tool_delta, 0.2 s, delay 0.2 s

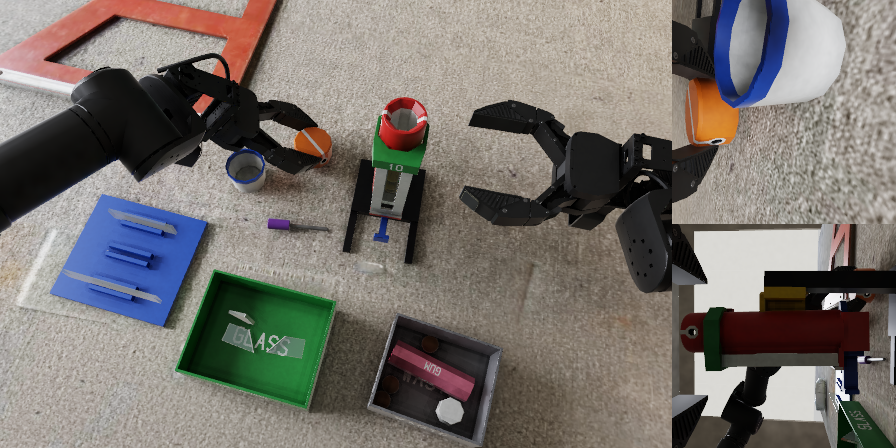R 146 524 328, -98 -1 20, -20 3 -98, 98. L -40 728 471, 77 63 9, -12 1 99, 62. Camera 761, 0 91 41, 100 0 0

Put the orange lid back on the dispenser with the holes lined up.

R500500500500500500499 L409483447492498495486
